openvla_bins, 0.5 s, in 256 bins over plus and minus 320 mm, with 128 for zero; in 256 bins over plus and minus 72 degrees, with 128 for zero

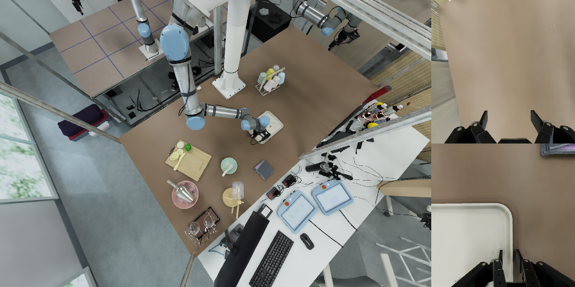R 352 -68 1278, 1 30 95, -78 60 -18, 30. L 1060 -866 1262, 10 18 98, -87 49 0, 88. Camera 1222, 0 -30 -95

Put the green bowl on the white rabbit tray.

113 135 110 129 132 134 116 128 128 128 128 128 128 255
